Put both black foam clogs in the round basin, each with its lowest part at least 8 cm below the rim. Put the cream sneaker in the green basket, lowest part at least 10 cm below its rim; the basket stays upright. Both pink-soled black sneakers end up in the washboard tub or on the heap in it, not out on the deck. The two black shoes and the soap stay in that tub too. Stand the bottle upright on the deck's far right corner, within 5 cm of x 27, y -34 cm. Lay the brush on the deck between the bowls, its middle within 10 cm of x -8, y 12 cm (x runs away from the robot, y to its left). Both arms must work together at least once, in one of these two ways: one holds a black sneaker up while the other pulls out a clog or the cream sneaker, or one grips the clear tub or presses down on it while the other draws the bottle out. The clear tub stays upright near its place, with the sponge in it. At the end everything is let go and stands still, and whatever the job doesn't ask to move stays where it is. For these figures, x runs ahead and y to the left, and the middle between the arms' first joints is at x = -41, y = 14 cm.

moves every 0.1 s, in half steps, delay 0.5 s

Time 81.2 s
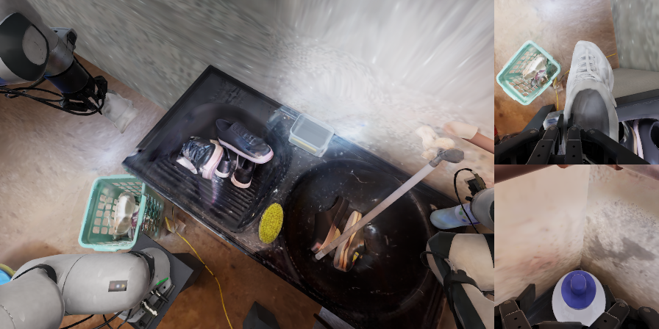C569 R657655277565574518527500404090e546558188 L386651347500600498573501568009e410551235

R405450450494498506500 L434560473501526497491
R404452449492496509500 L437562467501524497491
R406452448490494510500 L442562462499524498491
R408450447490492510500 L444562458499524498491
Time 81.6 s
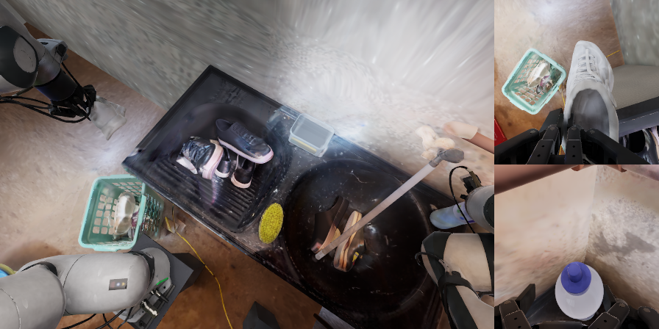C569 R652652278565574520528501404090e542557186 L374658346501600497580501560009e408552240

R405450446488492511500 L448562456499524498491
R405450446488490511500 L448562454499522498491
R409452448488490511500 L451564450499522498491
R411456449488488511500 L450564448500522500491
